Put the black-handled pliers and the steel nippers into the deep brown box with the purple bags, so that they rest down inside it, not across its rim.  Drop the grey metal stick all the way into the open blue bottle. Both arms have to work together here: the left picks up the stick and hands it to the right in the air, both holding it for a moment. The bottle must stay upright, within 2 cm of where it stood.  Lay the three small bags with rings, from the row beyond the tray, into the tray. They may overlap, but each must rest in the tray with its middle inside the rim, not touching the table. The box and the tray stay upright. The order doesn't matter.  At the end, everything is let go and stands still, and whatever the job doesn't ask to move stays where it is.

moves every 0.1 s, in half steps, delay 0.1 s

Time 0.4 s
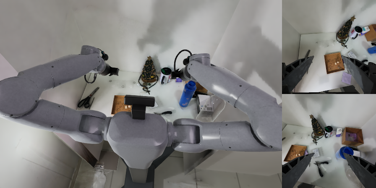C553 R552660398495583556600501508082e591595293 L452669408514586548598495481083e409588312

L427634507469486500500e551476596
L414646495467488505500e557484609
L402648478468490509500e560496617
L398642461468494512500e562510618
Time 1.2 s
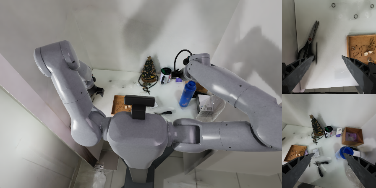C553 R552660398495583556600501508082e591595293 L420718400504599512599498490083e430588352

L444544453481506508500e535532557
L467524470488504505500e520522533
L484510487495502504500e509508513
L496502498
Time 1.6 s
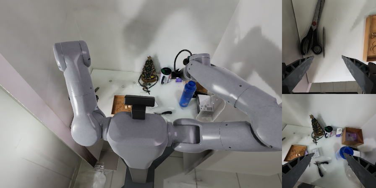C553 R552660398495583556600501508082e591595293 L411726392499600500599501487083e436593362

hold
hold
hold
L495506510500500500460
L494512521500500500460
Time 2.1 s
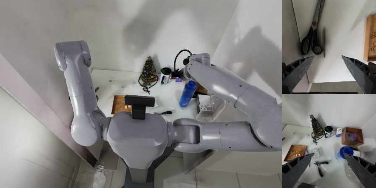C553 R552660398495583556600501508082e591595293 L410726392499600501599501487077e436594363

L493518532500500500460
L494522539499500498463
L494522536499500498476
L496522529500500500489
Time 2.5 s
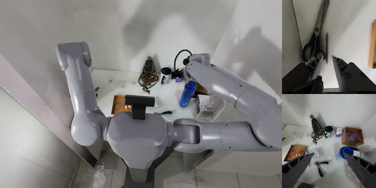C553 R552660398495583556600501508082e591595293 L408729398498600500599502486021e435598366

L499520517
L499520508
L500520503
L503520500
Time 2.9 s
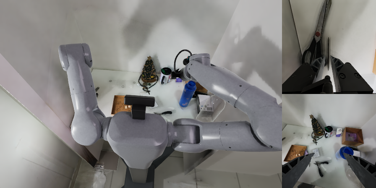C553 R552660398495583556600501508082e591595293 L408733401498600500599502486015e434602370

L503516500
L501512502
L501508502
L501508502
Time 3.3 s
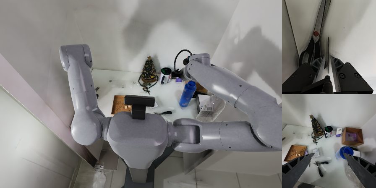C553 R552660398495583556600501508082e591595293 L408736401498600500599502486015e434604371

L501506502
L501504502
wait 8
R487508506499494493495 L501502502499500498495
R476518512497488487495 L501502502499500498495
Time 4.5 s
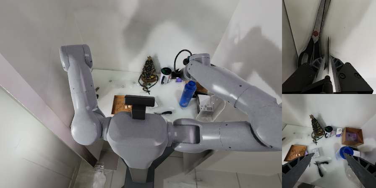C553 R552661398495583556600500509081e590594295 L408736401498600500599502486014e433604372

R447542527492474472495 L500502500502500499495
R424560541490462461495 L500500500500500500495
R410576543488444455495 L499500498500500500495
R409578541485430455495e437480638 L499502498500500500495
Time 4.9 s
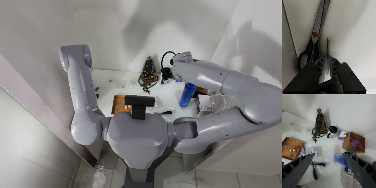C553 R541668405501585553593480530075e584588310 L408736402499600500599501486005e433604372

R419568532487422466495e478510616
R434558527488418476495
R449546520488420486495 L502484499
R456538519489418493495 L503468497500500500508
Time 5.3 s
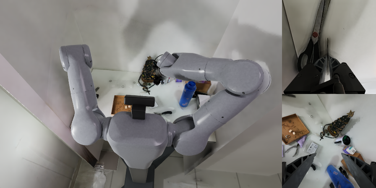C553 R526679412493588546554464576069e580589331 L408736402499600500599501486004e433603371

R462530514490416498495e507524542 L527430501502506496500
R471528512489414499495e488514539 L547404502503512492500
R485524510490420498495 L587408512508530482500
R489520512492426499495 L616424516512544474500
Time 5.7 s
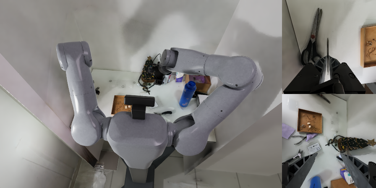C553 R518684414471591529498469595062e581594341 L415723402503600501598497478004e437595364

R491516511490440501495 L643444517514552467500
R491514508492450499495 L649456517515554466500
R492508507496466501495 L652464515514556464500
R494506505496480501495 L652464515514556464500
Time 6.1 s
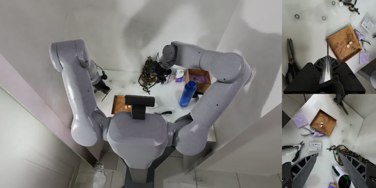C553 R516686416462592510459474587056e579598349 L443713405527596505580481444004e438589357

R497504503498490501495 L651464516514556464500
R498502501500496500495 L651464516514558464500
R500500500500500500495 L649466514514558464500
R500500500500500500495 L648466513513556466500
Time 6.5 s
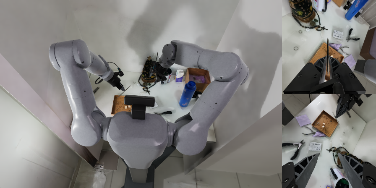C553 R515687416461592506453475585050e578600351 L474705408551586499544472415004e437591359

R500500500500500500495 L634460515511546472500
R500500500500500500495 L621456518509536479500
R500500500500500500495 L598454519505522488500
L581454518502510493500
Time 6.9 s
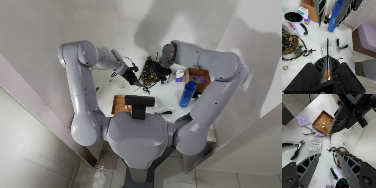C553 R515687416461592506453475585044e578600351 L499697411564576487512473404004e441595365

L553464513
L533474508
L513488502
L506494500
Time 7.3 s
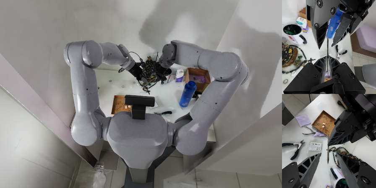C553 R515687416461592506453475585042e578600351 L509691414565574486509474404004e445596366

hold
hold
R499500498500500500460
R500500497500500500460
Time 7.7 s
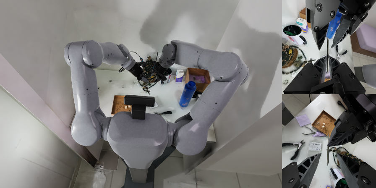C553 R515687416461592506453475585035e578600351 L509691414565574486509474404004e445596366

R500500497500500500473
R502500499500500500492
hold
hold
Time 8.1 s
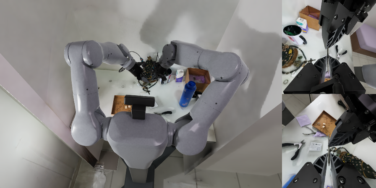C553 R515687416461592506453475585004e578600351 L509691414565575486509474404004e445596366

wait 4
L500500500500500500519
L500500500500500500519
L498502501500500500512
hold
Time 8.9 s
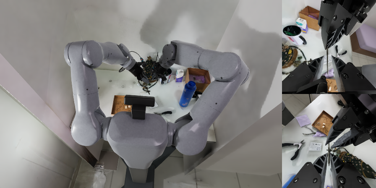C553 R515687416461592506453475585004e579600351 L510690414565574485509474404021e445596366

hold
hold
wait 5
R507494502 L486496499501502502540
R515488505 L472494501501502502540
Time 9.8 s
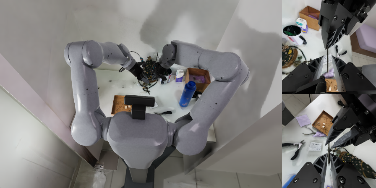C553 R515687416461592506453475585004e579600351 L509691414565575485508474404028e445596366

R534472513 L451500513508514503535
R550458518 L434512522512528505516
R572440517505504488498 L441534542520544512506
R586430511506508476498 L457554555527558516500
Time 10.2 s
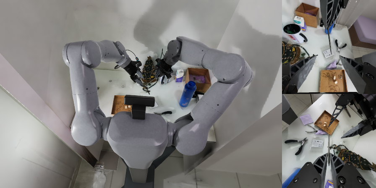C553 R523681417463593505453477585004e580599348 L499692417559578481494481402068e444598368

R588422496512510458498 L473566560531566518500
R592424482516514444498 L475572563531570518500
R586422468515512437498 L475572563531570518500
R586424466514512433498e418432428 L475574563531570518500
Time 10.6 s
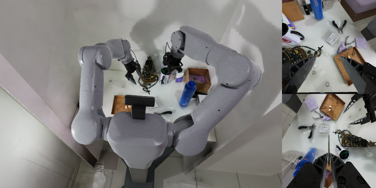C553 R543668415495599513454486588004e577590337 L491704429538589476449499414069e452610377

R588428467514512436498e412440431 L477572562533570520500
R595430466514514436498 L477572562533570520500
R590448473511510451498 L478566558530566519500
R581464478508506467498 L479564552528562518500
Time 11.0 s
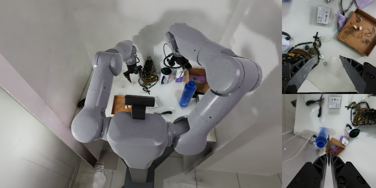C553 R561654408538590520458497591004e563580325 L486718442515598485413506451069e461622382

R568482484504504483498e476488468 L484552540522550513500e509532508
R555492490501502492498e479492476 L485540529515538511500e492524509
R540496495500502494498 L501526523510526502500
R524500498 L499520514508518503500
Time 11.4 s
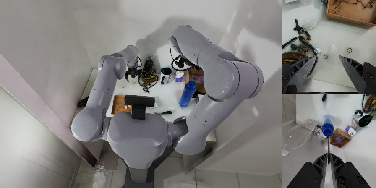C553 R574651405549585521460500592004e560578319 L482728450502600498401501484069e465628383

R510500499 L499510508504510502500
Le491502502
Le490500503
hold
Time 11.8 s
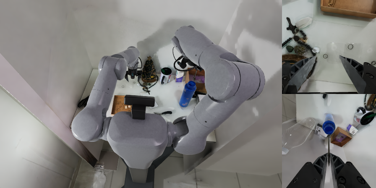C553 R576651405550584521461500592004e560578319 L481730452500600500400500491069e465630384

hold
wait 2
R500512500 L501510510500498500500
R500524500 L500518521500496500500
R499546498 L500526516
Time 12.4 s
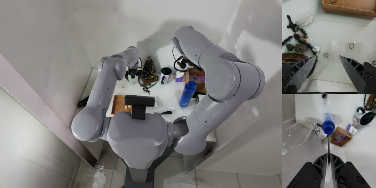C553 R576652405549584522460500592004e560578319 L482731453500600500401500490069e464632384

R499562498 L499528508
R502572496 L498522501
R502574496 L499516498e485512505
R500570494e488504529 L499512498e484508506
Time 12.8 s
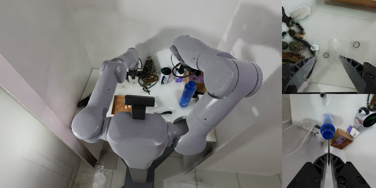C553 R576663406549584522460499592004e560579322 L481735455500600500401500489069e464638386

R499564496e485504529 L504510499
R502546496 L502506499
R502532496 L500504500
R500516497
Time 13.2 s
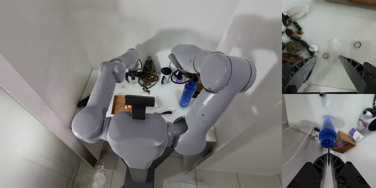C553 R576674406549584522460499592004e559579327 L482737455501600500401501489069e462639386

R500508497 L499504498
R499504498
hold
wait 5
R500500500500500500540 L499502498500500500495
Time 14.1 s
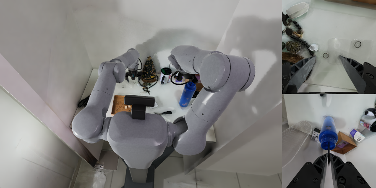C553 R576675405550584521460500592004e559580328 L482737455501600500401501489069e462639386

R500498500500500500540 L499502498500500500495
R500498500500500500540 L499502498500498500495
R500498500500500500540 L497502497500500500495
R484496500500500500538 L497502497498500501495
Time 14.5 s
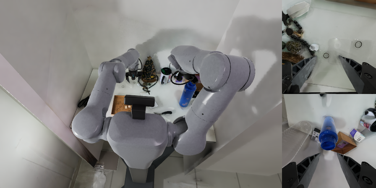C553 R576675405550584521460500592051e559580328 L482737455501600501401501489064e462639386

R469494498500500500524 L500502497498500501495
R435486495503500500509 L499502498500500500495
R410482493501502502500 L499502498500500500495e489502502
R413510482499508508500 L499502498500500500495
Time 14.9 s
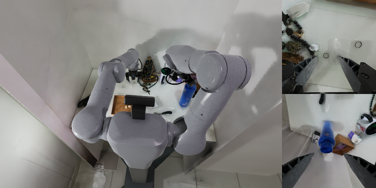C553 R567674404549585521462500592082e556579328 L482737455501600501401501489058e462639386

R427538473499516514500 L500502497499500498495
R448586455497528524500e505510530 L500502497500500500495
R460616444496536532500 L500502497500500500495
R466630432494542536500 L500502497498500501509
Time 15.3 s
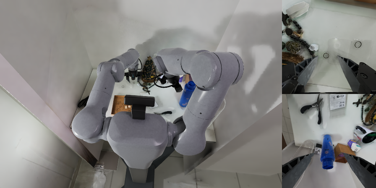C553 R553685398539591514477495597082e554580332 L482737455501600501401501489056e461639386

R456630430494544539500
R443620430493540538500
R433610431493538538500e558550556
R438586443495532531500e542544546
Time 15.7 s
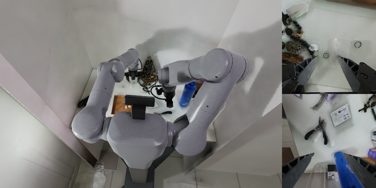C553 R543709386516599504509494599082e566588343 L482737455501600501401501489057e461639386

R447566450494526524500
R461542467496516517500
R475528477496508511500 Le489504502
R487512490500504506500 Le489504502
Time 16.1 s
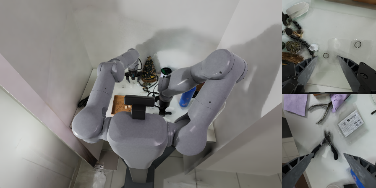C553 R534721378502600500526499597082e572594349 L482737455500600501401500489057e461639386

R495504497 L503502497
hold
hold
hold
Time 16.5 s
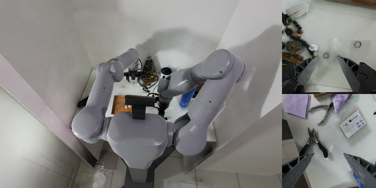C553 R533722377501600500527500596082e572595350 L482737455500600501401500489057e460640387

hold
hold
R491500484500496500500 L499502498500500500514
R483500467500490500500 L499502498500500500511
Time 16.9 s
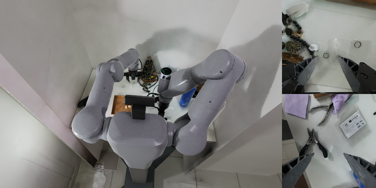C553 R532722376500600500527500596082e572595350 L482737455500600501401500489058e460640387

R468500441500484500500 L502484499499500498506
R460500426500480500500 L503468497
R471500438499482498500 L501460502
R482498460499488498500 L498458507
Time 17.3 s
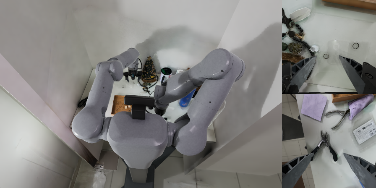C553 R526722365500600500517500599082e570594350 L482734454501600499401501489066e459638386

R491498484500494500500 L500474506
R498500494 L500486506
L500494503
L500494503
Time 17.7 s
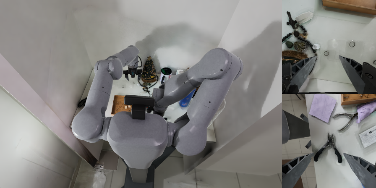C553 R524722362500600499513501599082e569594351 L481731454501600499401501489066e459635386

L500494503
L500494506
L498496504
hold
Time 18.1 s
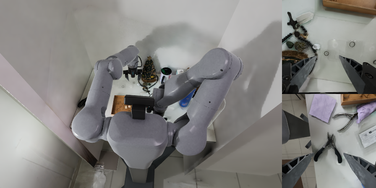C553 R524722362500600499513501599082e568594351 L482730455501600500401501489066e459635386

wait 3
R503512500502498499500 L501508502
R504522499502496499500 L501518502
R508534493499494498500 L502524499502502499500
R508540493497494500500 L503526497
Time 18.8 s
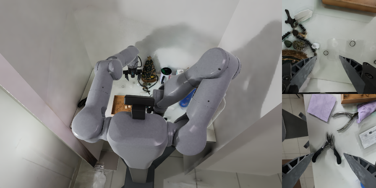C553 R525725362500600501510499599082e567595353 L481732455501600500401501489066e458636386

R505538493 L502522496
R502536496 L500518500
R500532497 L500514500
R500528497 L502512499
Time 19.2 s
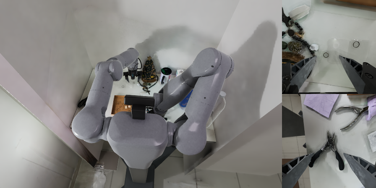C553 R525731362500600501508499600082e566600358 L481735455502600501401502489066e459638387

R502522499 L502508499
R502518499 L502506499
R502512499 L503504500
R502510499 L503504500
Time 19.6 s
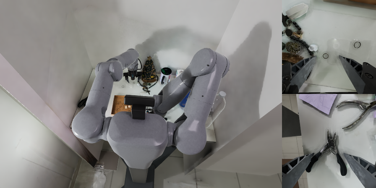C553 R526735362500600500508500600082e564603362 L481737455502600501401502489066e459639387

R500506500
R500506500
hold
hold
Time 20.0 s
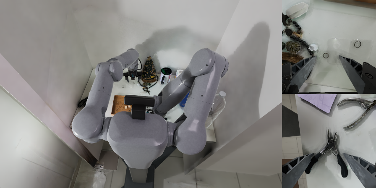C553 R526736361500600500508500600082e564604362 L482737455501600501401502489066e459639387

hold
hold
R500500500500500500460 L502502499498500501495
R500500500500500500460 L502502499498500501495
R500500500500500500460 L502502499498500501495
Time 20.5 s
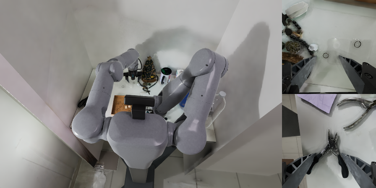C553 R526736362500600500508500600061e564604363 L482737455501600501401501489064e459640387

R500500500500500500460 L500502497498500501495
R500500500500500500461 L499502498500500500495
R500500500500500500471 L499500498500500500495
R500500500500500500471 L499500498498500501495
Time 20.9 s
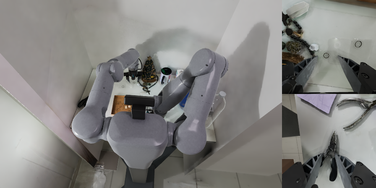C553 R525736362500600500508500600030e564604363 L482737455501600501401501490058e459640387

R500500500500500500471 L499502498498500501495
R501486502 L499502498500500500495
R501470504 L499500498500500500495
R504432526 L499500498500498500509
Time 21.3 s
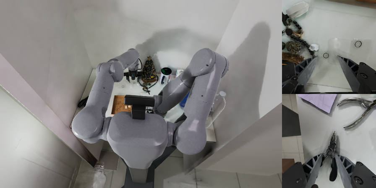C553 R526735361501600500508500600030e565602361 L482737455501600501401501490057e459640387

R504402544503502500490
R512394587508510501490
R518400619513514502490
R526424641514518501490
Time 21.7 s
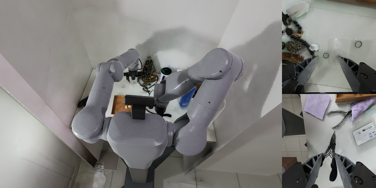C553 R528718371501600499511501599030e569593349 L482737455501600501401501489057e459640387

R531444647513520500490
R537458648510520499490
R540462645510520499490
R550466639510522499490
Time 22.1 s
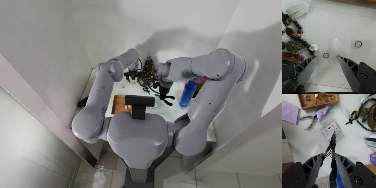C553 R535707399501600506524494597030e569592348 L482737455501600501401501489057e459640387

R560468635510522499490
R577476627510522499490
R589482619510522499490e490530538
R607490603509522498490e500532534
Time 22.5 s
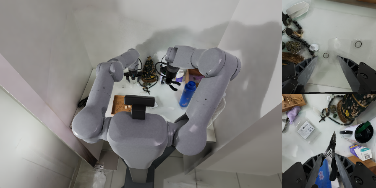C553 R548701425503599512539488591030e568597354 L482737455501600501401501489057e459640387

R619492593509522498490
R629500577507520499490
R638506566509520498490
R636510555507520499490
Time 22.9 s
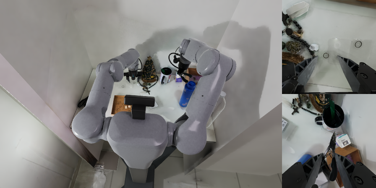C553 R571700443506598518551482584030e570605361 L482737455501600501401501489057e459640387

R632510550508520501490
R612510541507518499490
R593510531504514499490
R559508520503508500490
